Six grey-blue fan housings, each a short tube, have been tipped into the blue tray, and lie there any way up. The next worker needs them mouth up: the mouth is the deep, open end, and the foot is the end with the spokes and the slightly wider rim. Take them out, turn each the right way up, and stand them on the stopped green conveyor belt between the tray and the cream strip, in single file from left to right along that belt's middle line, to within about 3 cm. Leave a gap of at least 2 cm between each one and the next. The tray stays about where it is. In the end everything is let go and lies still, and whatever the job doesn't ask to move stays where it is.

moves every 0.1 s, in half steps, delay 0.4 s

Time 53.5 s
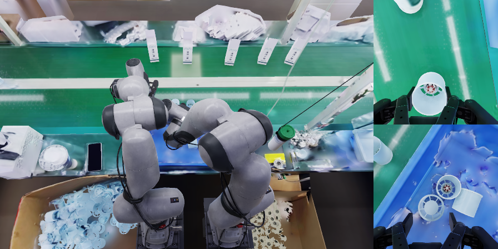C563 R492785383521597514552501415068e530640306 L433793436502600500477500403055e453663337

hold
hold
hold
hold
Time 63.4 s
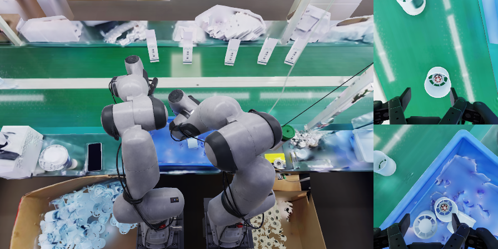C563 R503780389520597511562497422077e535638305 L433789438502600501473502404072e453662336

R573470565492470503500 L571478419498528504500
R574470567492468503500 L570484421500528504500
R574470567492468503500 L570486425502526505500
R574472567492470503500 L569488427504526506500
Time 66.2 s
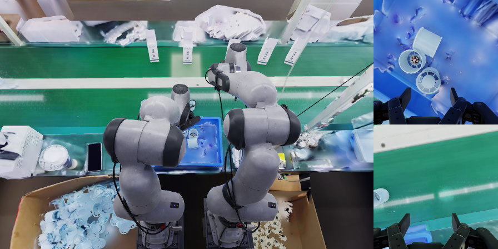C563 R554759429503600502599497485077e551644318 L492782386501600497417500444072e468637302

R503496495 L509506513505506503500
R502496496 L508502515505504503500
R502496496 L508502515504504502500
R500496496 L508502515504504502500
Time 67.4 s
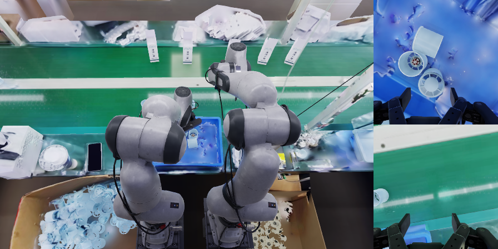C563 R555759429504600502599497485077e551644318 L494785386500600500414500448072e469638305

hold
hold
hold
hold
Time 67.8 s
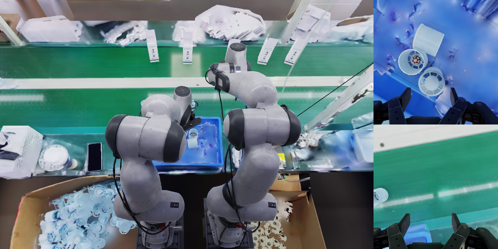C563 R555759428504600502599496484077e551644318 L493785387501600500415500448072e468638306

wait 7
L502522496
L503540495
L504546493
L503554495503500499500
L504552497
L500548500
L499542502
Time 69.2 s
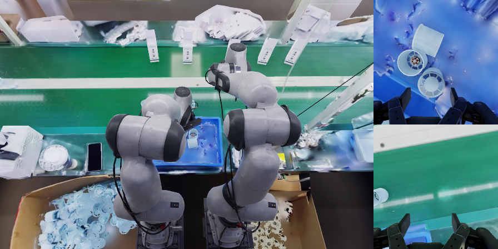C563 R555759429504600502599496484077e551643317 L494787387500600499415500448072e468639307

L496534503
L496524503
L498522504
L497522505
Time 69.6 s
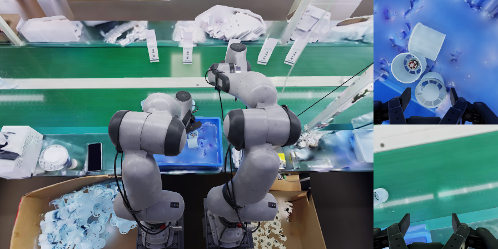C563 R555759428504600502599496484077e551643317 L494793386501600500415500448072e469641311

L497524505
L497522505
L499520506
L499516506
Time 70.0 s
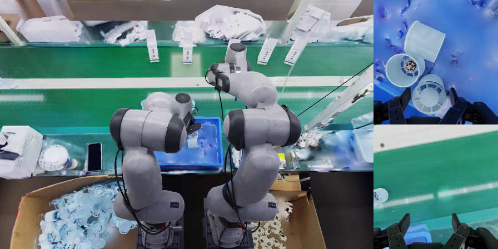C563 R555759428504600502599496484077e551643317 L494796386501600500415501448072e469642314

L499512506
L498510508
L498508508502500501460
L500508509502500501460
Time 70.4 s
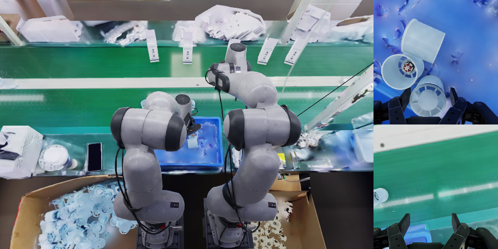C563 R555759428504600502599496484077e551643317 L494799385501600500415501448072e469643315

L500508509502500501460
L501508507502500501460
L499508506502500501460
L499508506502500501460
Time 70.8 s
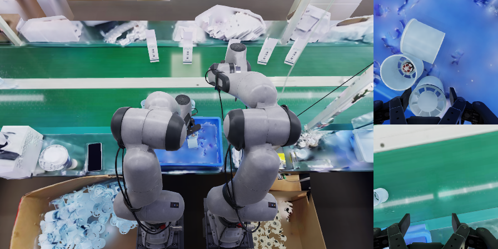C563 R555759428504600502599496484077e551643317 L494799385501600500415501448065e469644316

L499508506502500501460
L499508506
L499508506
L499508506
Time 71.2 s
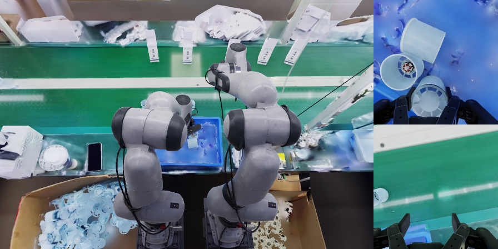C563 R555759428504600502599496484077e551643317 L494799386501600500415500448057e469644316

L499508506
L499508506
L499508506
L499508506
L499508506
L499508506
L499508506
L499508506
L499508506
R488498497502498510500 L499480506
R478496491502498519500 L499454506
R464494487502496532500 L500428504494494486490
R454490480503494544500 L501408498486490473490
R452486476505492549500 L498402490478488463490
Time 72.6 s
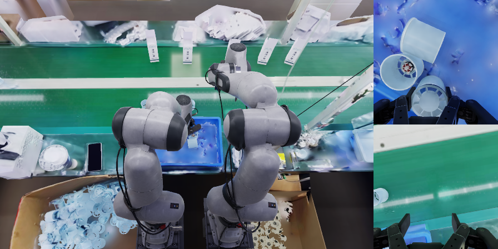C563 R555759429504600502599497484077e551643317 L494799386500600500415500448057e469643315

R451482474506492552500 L495404487476488457490
R448478470506492552500 L499410484476488455490
R444476468506492552500 L508416484475490452490
R443474467506490552500 L514418485474490449490
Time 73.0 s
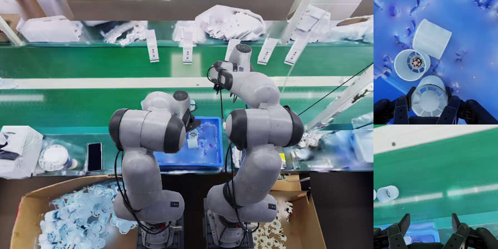C563 R550759428490599503598511485077e553643317 L495793388507600498417505444057e468642313

R441472466508490553500 L519418489472490448490
R440472468508492553500 L521416494472488448490
R442472469508492553500 L522416500472488448490
R441472471509492554500 L522418511473488447490
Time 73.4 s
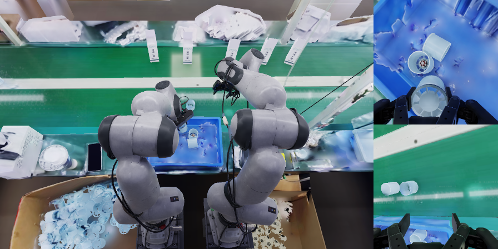C563 R544759425466594505593535488077e556643316 L493782387527595488425513436057e463639308

R442472474509492554500 L521424521471490446490
R442474478511494554500 L519432534469490445490e434542561
R443476481510494556500 L518438545469490445490e424554572
R444478483510494556500 L519444556467490444490
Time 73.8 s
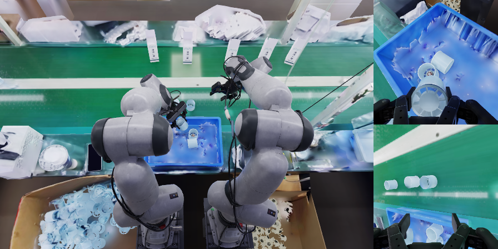C563 R537757422444582505582557492077e559643315 L493771386548585478433519428057e458639308

R444478486510494556500 L521444562465488445490
R445478489513496555500 L525446568465488445490
R444476491513498555500 L525446572465490445490
R446474491515498556500 L521446575465490445490
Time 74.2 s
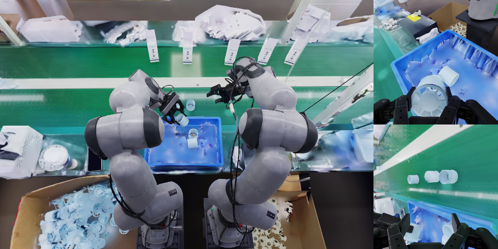C563 R530755417425566506566575496077e562644315 L493763388566569469442520421057e452643313

R448474492514498558500 L518444576464492447490
R463476498512500544500 L514454563474494458490
R468478502512502539500 L511454559476494459490e444594550
R470476503511502537500 L510452556476496462490e450590542
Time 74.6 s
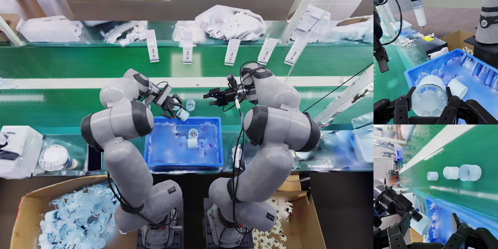C563 R522753414411545506545589499077e567647318 L494758395580547463450517415057e442653324

R470472503511502537500 L509446554479496461490
R476474504508502529500 L504452546485496468490
R482478505507502526500 L502456541487496471490
R486478506509504522500 L502454537488496474490
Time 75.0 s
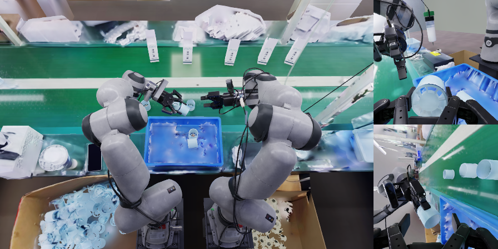C563 R517753411404528506528596502077e571651322 L495756401587530460455513412057e436664332

R485476508509504522500 L502452537488496474490
R485476508509504522500 L502452537490496475490
R486478506509504522500 L500454536490496475490
R486478506507504521500 L501454534490496475490
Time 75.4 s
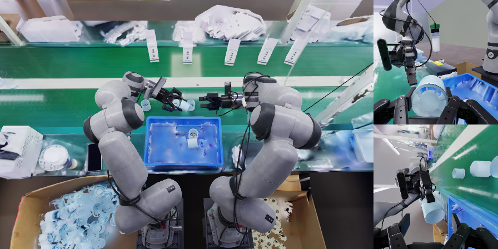C563 R513752410401516505516599504077e574654324 L496754406590516458457508410057e432674337

R491480509507504517500 L500458527494496477490
R495482511506504514500 L500460522496496480490
R498482513505504512500 L498462517499496484490
R500480513506504510500 L498460517500496487490
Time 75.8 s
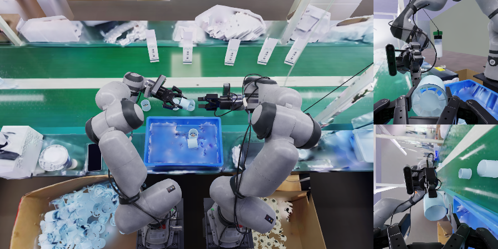C563 R511751409401509505509599506077e576656325 L496753408590509458458506410057e431680339

R500480513506504510500 L497460514500498487490
R502480514505504509500 L497460514500498487490
R501486512504504506500 L497468512501498489490
R502492510 L498482508502498492490
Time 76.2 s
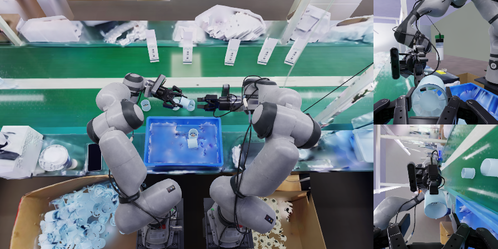C563 R510751409400506505506600506077e576657326 L497753410591505459458505409057e430683341

R502496505 L498492504
hold
hold
hold
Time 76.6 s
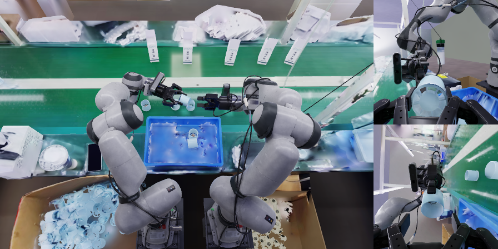C563 R510749410400502507503600508077e577657326 L496748411591501459459507409057e430683341

hold
hold
hold
R481502502
